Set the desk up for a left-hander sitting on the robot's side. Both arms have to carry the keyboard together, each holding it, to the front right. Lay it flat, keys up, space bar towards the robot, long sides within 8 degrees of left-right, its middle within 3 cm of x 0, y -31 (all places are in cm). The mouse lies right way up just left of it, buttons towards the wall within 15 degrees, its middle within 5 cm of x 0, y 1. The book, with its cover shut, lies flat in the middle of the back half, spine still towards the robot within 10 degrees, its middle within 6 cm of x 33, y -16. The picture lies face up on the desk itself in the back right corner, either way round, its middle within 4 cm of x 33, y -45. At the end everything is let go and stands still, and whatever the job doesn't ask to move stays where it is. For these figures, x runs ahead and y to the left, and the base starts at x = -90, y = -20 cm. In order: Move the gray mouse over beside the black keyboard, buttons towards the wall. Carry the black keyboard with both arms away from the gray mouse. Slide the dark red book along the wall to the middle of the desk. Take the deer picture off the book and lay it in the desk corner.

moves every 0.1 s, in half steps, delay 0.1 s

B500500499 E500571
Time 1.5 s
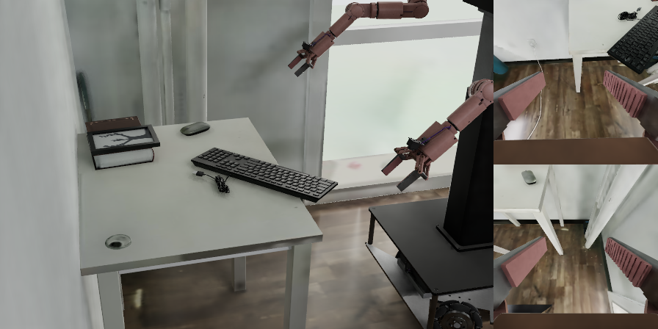C527 R544690820428568485478498598082e669633847 L593689596428567482477503597082e718632622 E500539

R503506503 L503506507 E500571
R503506503 L503506507 E500525
R502504500 L501504504
R502504500 L501504504
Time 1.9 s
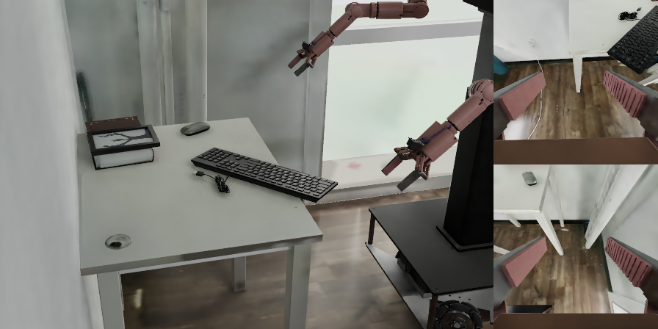C527 R544690820428568485478498598082e668633847 L593689596428567482477503597082e718632622 E500552

R503504503 L501502504 B505502502
L501502504 B509504505
B514505507
B517507508
B518508509
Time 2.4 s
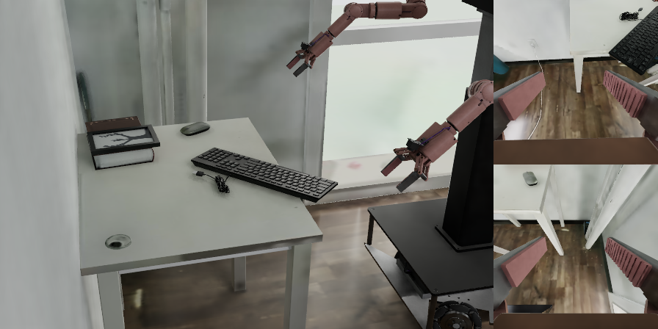C527 R542690818428568485478498598082e666633846 L593689595428567481477503597082e717632621 E500552

B518508509
B518508510
B518508509
B518508510
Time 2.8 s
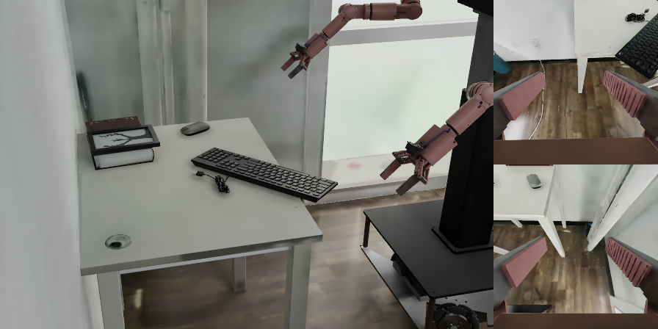C527 R537690812428568484476498597082e660633842 L591689590429567480475503597082e715632619 E500552

B518508510
B518508509
B518508509
B518508509
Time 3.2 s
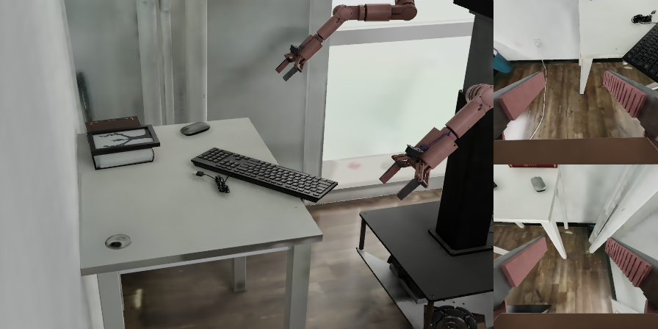C527 R532690806429568482474498597082e654633839 L590689585429567479473503596082e714632616 E500552

B518508510
B518507510
B518507510
B518507509
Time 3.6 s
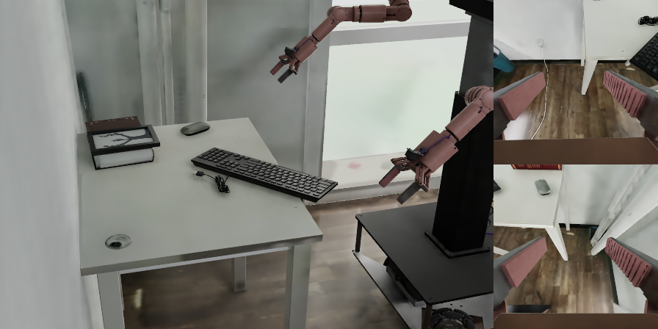C527 R526690800429568481472498596082e649633835 L589689580430567477471503596082e712632613 E500552

B518508509
B518508509
B518508509
B518508510
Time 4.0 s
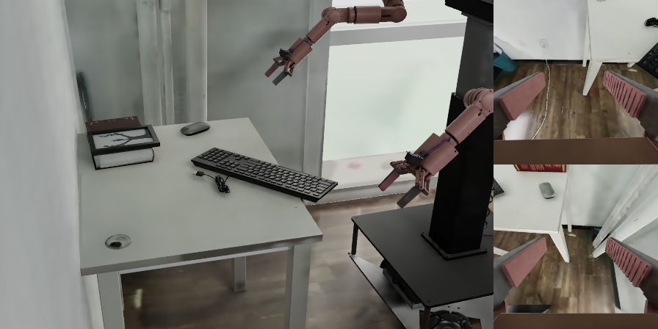C527 R521690794429568480471498596082e643633831 L588689575430567476470503595082e711632611 E500552

B518508510
B518508510
B518508509
B519508509
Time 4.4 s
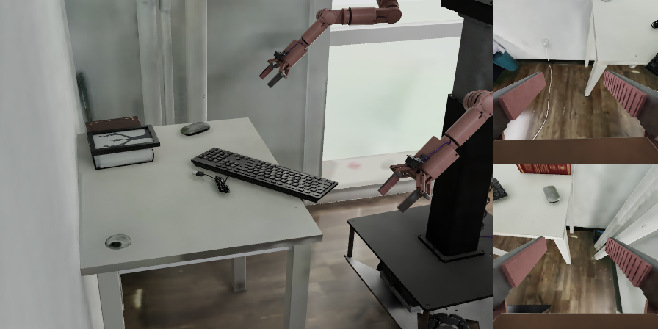C527 R516690787430568478469498595082e637633827 L587689570430567475468503595082e709632608 E500552

B519508509
B519508509
B518508510
B518508510
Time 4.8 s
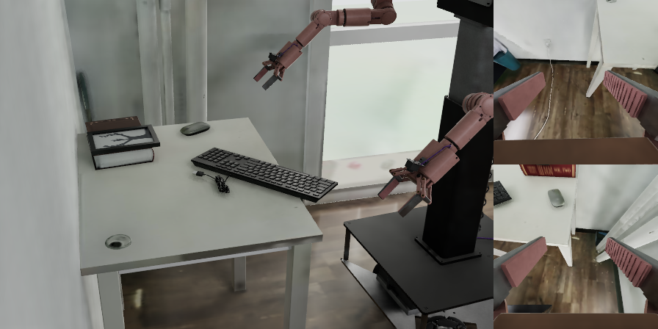C527 R511690781430568477467498594082e631633823 L586689564431567473466503594082e707632605 E500552

B518507510
B518507510
B518507509
B518508509
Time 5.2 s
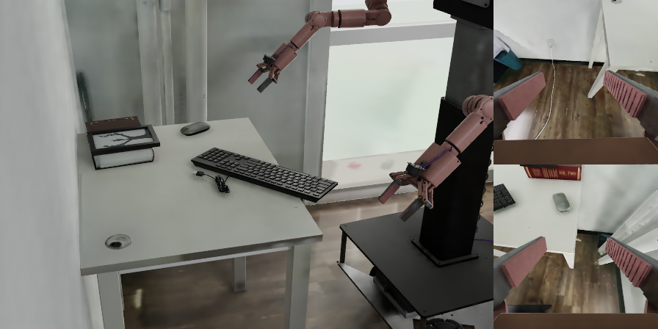C527 R506690773431568475465498594082e625633818 L586689559432567472464503593082e706632602 E500552

B518508509
B518508509
B518508509
B518508510
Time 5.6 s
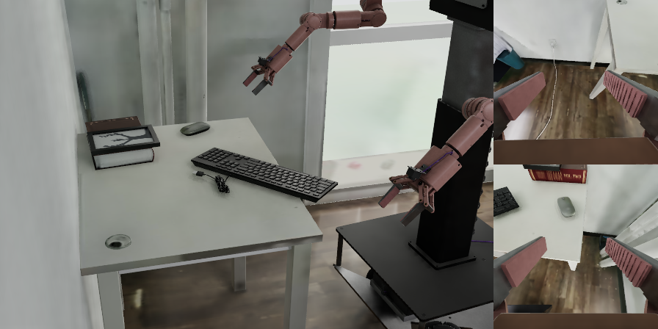C527 R502690768431568474464498593082e620633814 L585689554432567471463503593082e704632599 E500552

B518508510
B519508510
B519507509
B519507509
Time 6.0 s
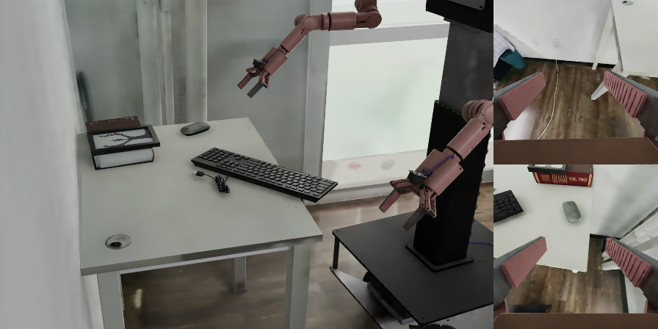C527 R498690761431568473462498592082e615633809 L585689549433567469461503592082e703632596 E500552

B518507509
B518508509
B518508510
B518508510
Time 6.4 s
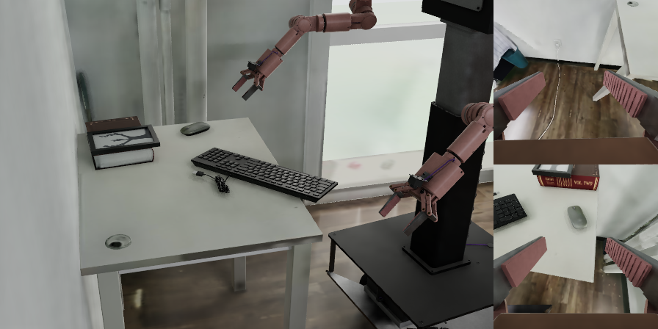C527 R493690754432568472460498592082e610633805 L584689544433567468459503591082e702632594 E500552

B518508510
B518508510
B518507509
B518507509
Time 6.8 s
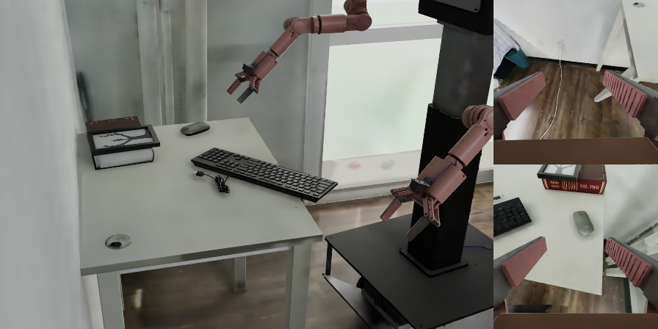C527 R489690747433568470458498591082e605633800 L584689539434567467457503590082e701632591 E500552

B519507509
B519508509
B519508510
B518508510
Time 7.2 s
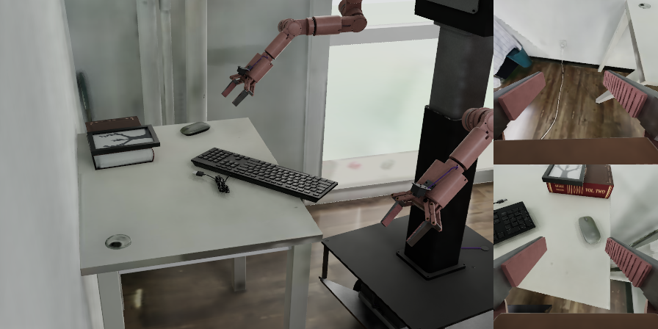C527 R485690740433568469457498590082e599633795 L584689534434567466456503590082e699632588 E500552

B518508510
B518507509
B518507509
B518507509
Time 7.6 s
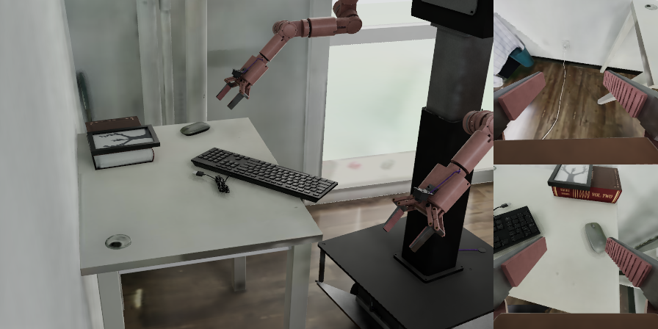C527 R481690733434568468455498589082e594633790 L584689529435567464454503589082e698632585 E500552

B518508509
B518508510
B519508510
B519508510
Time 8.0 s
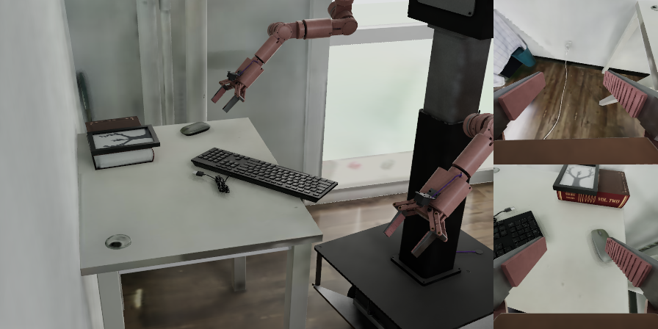C527 R477690726434568467453498588082e589633785 L584689524436567463452503588082e697632582 E500552

B519507510
B519507509
B518507509
B518508509
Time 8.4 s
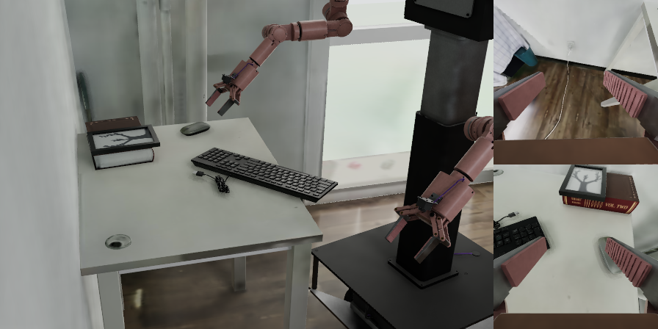C527 R473690719435568465452498587082e584633780 L584689518436567462451503587082e696632579 E500552

B518508509
B518508509
B518507509
B518507510
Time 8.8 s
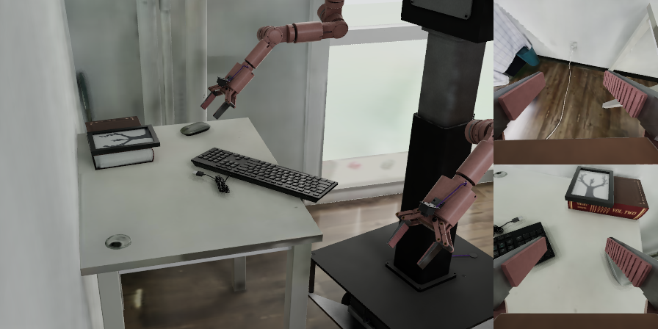C527 R470690712436568464450498587082e580633775 L584689513437567461449503586082e695632576 E500552

B519507510
B519507510
B519508509
B519508509
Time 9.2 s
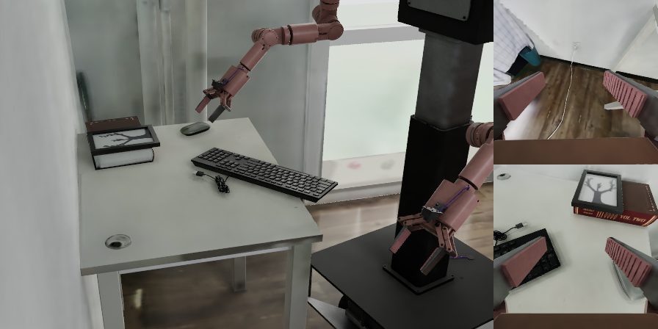C527 R466690704436568463448498586082e575633770 L584689508438567460448503585082e694632573 E500552

B518508509
B518507509
B518507510
B518507510
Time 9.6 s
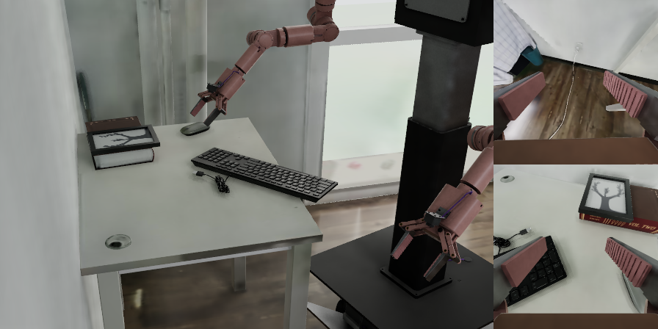C527 R463690697437568462447498585082e571633764 L584689503439567459446503584082e693632569 E500552

B518507510
B519508510
B519508509
B519508509
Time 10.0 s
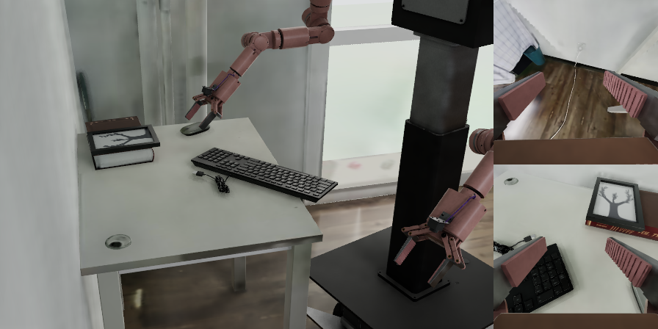C527 R460690689438568461445498584082e566633759 L585689498439567457444503583082e692632566 E500552

B519507509
B518507509
B518507510
B518507509
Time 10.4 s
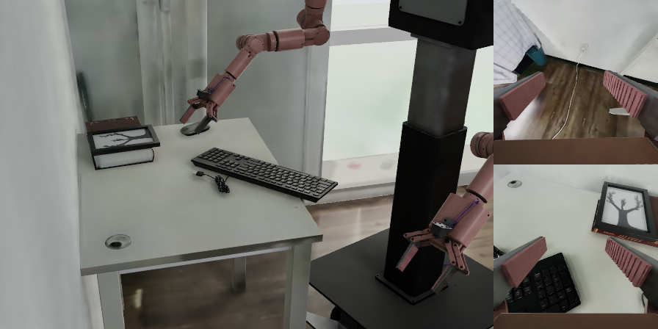C527 R457690682438568460444498583082e562633753 L585689493440567456443503582082e691632563 E500552

B518507510
B518507510
B519508510
B519508509
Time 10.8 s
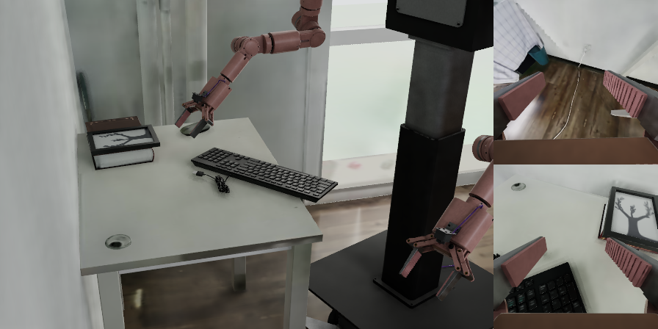C527 R454690674439568458442498582082e557633748 L586689488441567455441503581082e691632560 E500552

B519508509
B519507509
B518507509
B518507510
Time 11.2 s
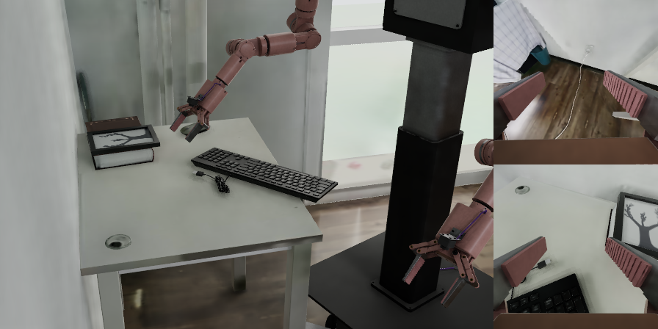C527 R451690667440568457441498580082e553633742 L587689482442567454440503580082e690632557 E500552

B518507510
B518507509
B519507510
B514505507
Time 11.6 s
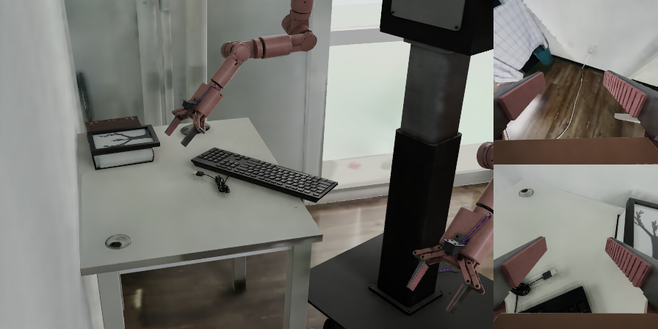C527 R448690659441568456439498579082e549633737 L588689477443567453438503579082e690632554 E500552

B510504504
B505502502
hold
hold
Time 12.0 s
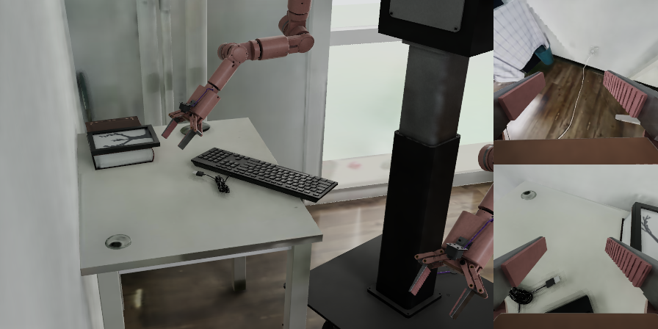C527 R447690655441568456438498579082e547633734 L588689475443567452438503578082e689632552 E500552

hold
R497510513504500498500e495500503
R498536552513500490500e485498516
R496562603524500483500e471494531
R495572646531500476500e460488545
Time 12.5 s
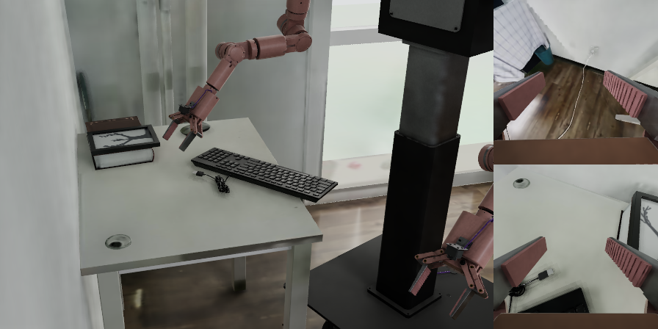C527 R447696663445574460438496578082e544632736 L588689475443567452438503578082e689632552 E500552

R499568677536500470500e447482552
R504548693537500466500e441474556
R512524695532502462500e437468558
R518494682527502463500e438462556
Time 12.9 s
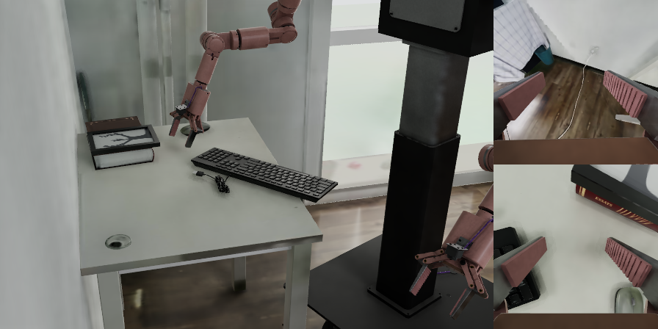C527 R449709702467593483436492576082e533628747 L588689475443567452438503578082e689632552 E500552

R522472657522502466500e442458551
R521458626516500470500e448458543
R517452595510500475500e454462533
R513456564506500482500e467470523
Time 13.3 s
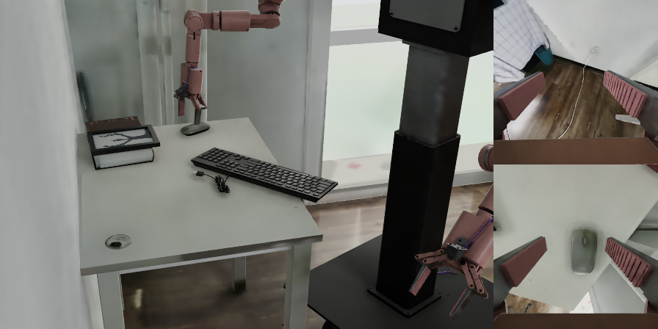C527 R455703733493600497434498575082e522620757 L588689475443567452438503578082e689632552 E500552

R508472535503500490500e482482514
R501490511e493494505
hold
hold
